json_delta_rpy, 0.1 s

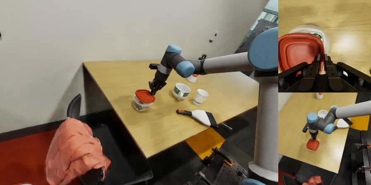R 660 -129 128, 2 4 -100, -28 -96 -5, 7. Camera 296 644 661, 42 -71 -56, -71 -64 29

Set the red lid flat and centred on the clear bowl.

{"arm": {"position": {"x": 3.0, "y": -3.9, "z": -2.8}, "grip": 0.00}}
